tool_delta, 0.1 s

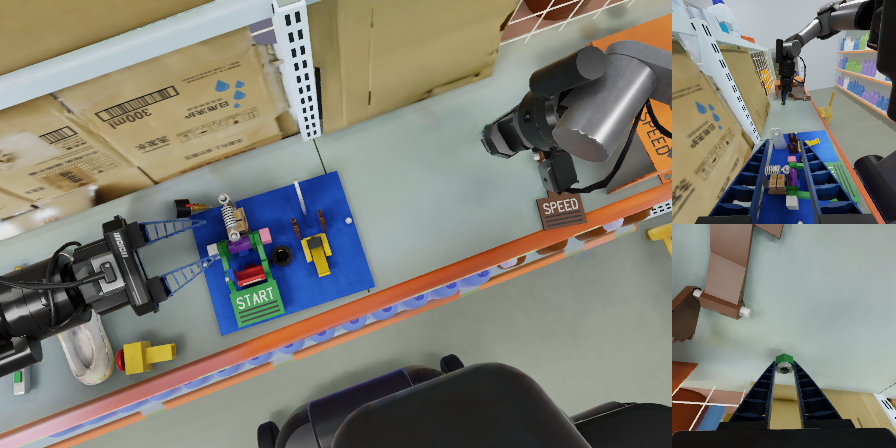R 250 812 307, -15 96 22, -83 0 -55, 24. L -169 668 104, 91 12 39, 37 16 -91, 41. Camera 846, 0 98 19, 100 0 0

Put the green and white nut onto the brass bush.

R502500501500500500476 L500500500500500500501
